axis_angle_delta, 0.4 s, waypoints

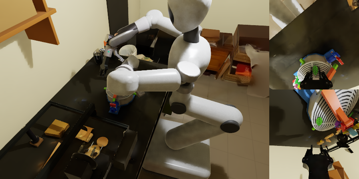R 558 -2 173, 13 58 -80, -72 61 33, 33. L 356 61 112, 16 -12 -98, 61 79 1, 24. Camera 44 879 976, 21 -69 -69, -96 -29 0

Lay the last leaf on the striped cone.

right rotation: -0.41 -0.74 0.53 0.1; gripper: 3.2
left position: 0.3 -0.2 -0.5; rotation: -0.59 0.55 -0.59 0.8; gripper: 0.0
